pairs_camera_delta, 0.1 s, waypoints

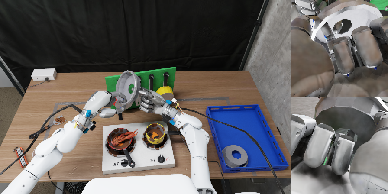R -37 -22 933, -77 -17 -61, 58 21 -79, 39, tips -65 -138 233, -62 -189 234, -30 -144 134, -9 -147 130, 10 -154 122. L -82 28 930, 77 13 63, 0 -98 21, 4, tips -54 161 219, -55 174 220, -30 153 127, -9 155 124, 10 161 115. Camera 1013, 0 -66 -75

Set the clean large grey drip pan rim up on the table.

R: position x=+1 y=-1 z=+0 rotation rx=+0.0 ry=+0.0 rz=+0.1 grip=+14 index index_x=+0 index_y=+0 index_z=+0 middle middle_x=+0 middle_y=+0 middle_z=+0 | L: rotation rx=-0.1 ry=+0.1 rz=+0.5 grip=-4 thumb thumb_x=+0 thumb_y=-1 thumb_z=+0 index index_x=+0 index_y=+0 index_z=+0 ring ring_x=+0 ring_y=+0 ring_z=+0
